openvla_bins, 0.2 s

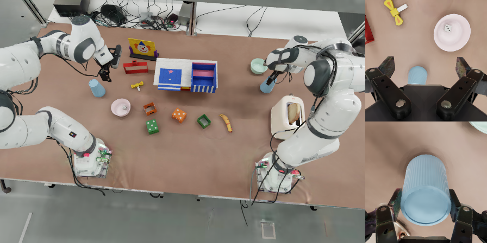R 572 -263 1321, -2 40 92, 66 -68 31, 60. L -386 -255 1115, 3 39 92, -8 92 -39, 85. Camera 1190, 2 -40 -92

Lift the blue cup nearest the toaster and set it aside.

128 128 128 128 128 128 58 128 128 128 127 128 128 255
